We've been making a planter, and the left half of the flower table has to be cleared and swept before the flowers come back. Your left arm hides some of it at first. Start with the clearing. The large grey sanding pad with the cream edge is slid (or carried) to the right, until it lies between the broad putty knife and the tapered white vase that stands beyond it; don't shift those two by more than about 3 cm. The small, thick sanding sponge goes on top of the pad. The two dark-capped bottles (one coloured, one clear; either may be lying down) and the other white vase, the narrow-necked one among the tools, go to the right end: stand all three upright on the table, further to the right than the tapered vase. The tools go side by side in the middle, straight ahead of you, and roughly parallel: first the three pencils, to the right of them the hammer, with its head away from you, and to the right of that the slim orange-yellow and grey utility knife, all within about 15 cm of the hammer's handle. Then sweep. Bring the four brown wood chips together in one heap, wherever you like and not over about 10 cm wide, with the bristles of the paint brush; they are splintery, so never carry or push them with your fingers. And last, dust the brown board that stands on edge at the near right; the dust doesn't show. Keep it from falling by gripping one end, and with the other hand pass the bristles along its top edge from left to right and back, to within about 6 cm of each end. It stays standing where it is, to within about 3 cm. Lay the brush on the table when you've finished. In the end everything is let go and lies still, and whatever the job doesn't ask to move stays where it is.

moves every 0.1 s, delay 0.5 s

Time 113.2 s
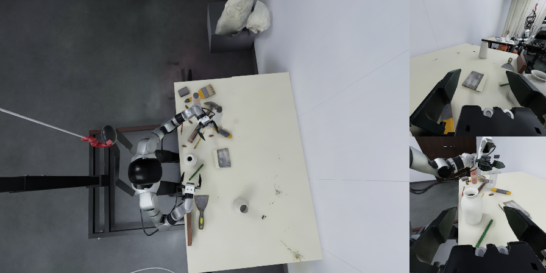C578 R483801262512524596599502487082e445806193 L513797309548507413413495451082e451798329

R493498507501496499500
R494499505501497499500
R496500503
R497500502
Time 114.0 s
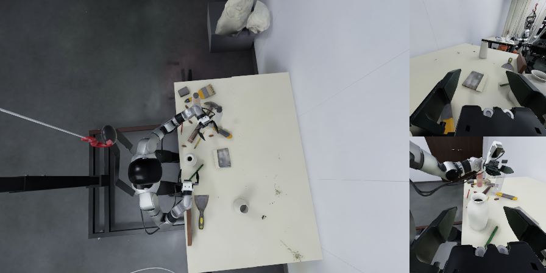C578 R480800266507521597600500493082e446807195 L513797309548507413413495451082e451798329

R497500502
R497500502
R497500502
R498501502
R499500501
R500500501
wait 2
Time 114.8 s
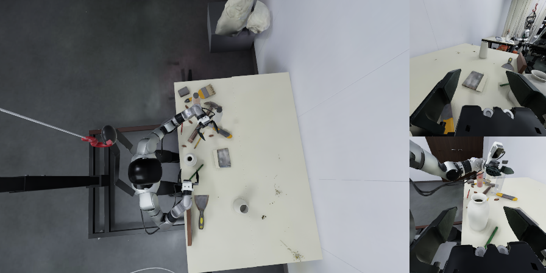C578 R479800266506521598600500494082e446807195 L513797309548507413413495451082e451798329

R501503508
R501506515
R502511525
R503515531
R502515531
R501515528
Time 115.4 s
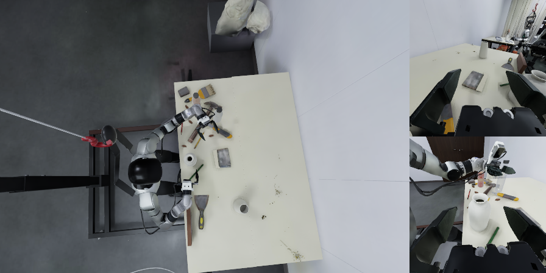C578 R479800266505521598600500495082e446807196 L513797309548507413413495451082e451798329

R501513523
R501511520
R501508515
R501505511
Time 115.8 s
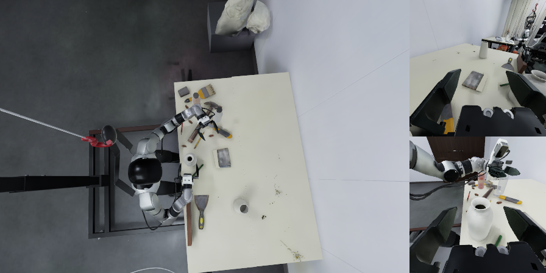C578 R479802275505520598600499495082e450810201 L513797309548507413413495451082e451798329

R501503506500500500460
R500501503500500500460
R500499502500500500460
R499498502500500500460
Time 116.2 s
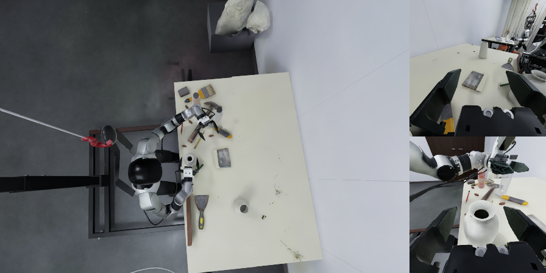C578 R480806283505521598600500495082e452812206 L513797309548507413413495451082e451798329

R499499501500499500460
R498499501500499500460
R498499501501499500460
R499495501
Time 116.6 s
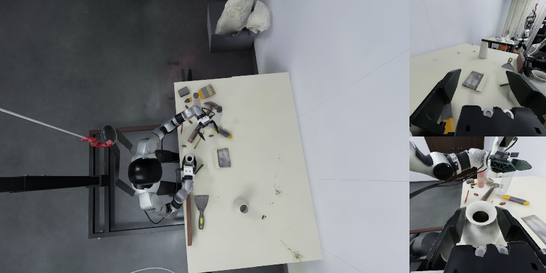C578 R480807285506521597600500494047e453812208 L513797309548507413413495451082e451798329

R499492501
R499484501
R498477501
R498471501
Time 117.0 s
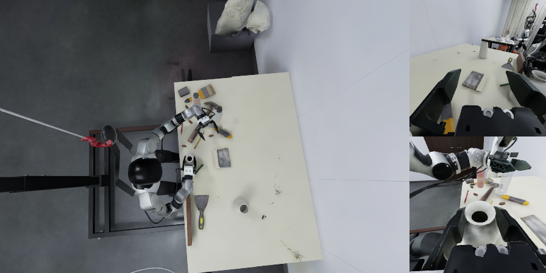C578 R480807285506522597600500494045e453812208 L513797309548507413413495451082e451798329

R498470501
R498478501
R499487501
R499493501
R499493501
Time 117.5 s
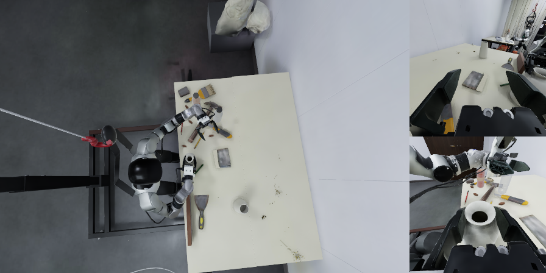C578 R481804285506524597600501494045e456811209 L513797309548507413413495451082e451798329

R500493501
R499493502
R499493502
R499493502
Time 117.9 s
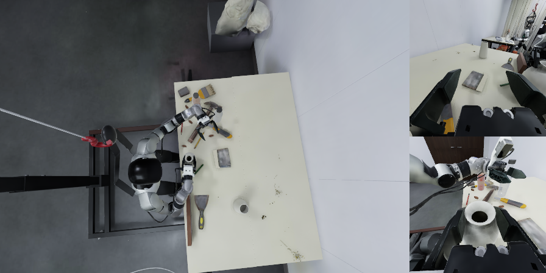C578 R480799285506524597600502494045e459810210 L513797309548507413413495451082e451798329

R499493502
R499493502
R499493501
R499493501
R499493502
R506490495503502498490
R513486488504505497490
R521482479505508497490
R525482474506510497490
R527481472506511497490
R519484481505507497490
R518486479504508497490
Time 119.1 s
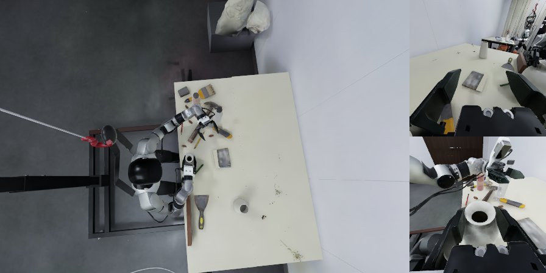C578 R482798283509523597600501491045e458809209 L513797309548507413413495451082e451798329

R520489474504509498490
R526489467503512498490
R521489476503509498490
R519490475503509498490
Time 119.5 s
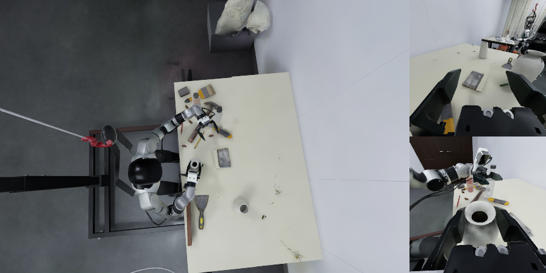C578 R490795275520520596598500480045e457809205 L513797309548507413413495451082e451798329

R520492470502511499490
R524494463502513499490
R518493473502510498490
R517494472502510498490
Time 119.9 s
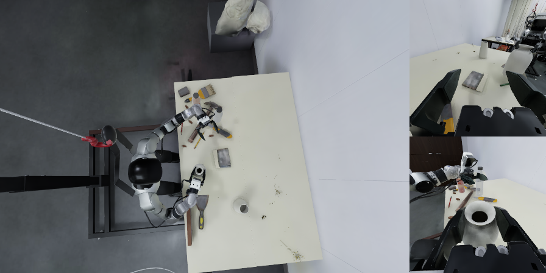C578 R497793266531518593595500469045e455808202 L513797309548507413413495451082e451798329

R518494467501512498490
R521495460500514499490
R516494470500510498490
R515494469500510498490
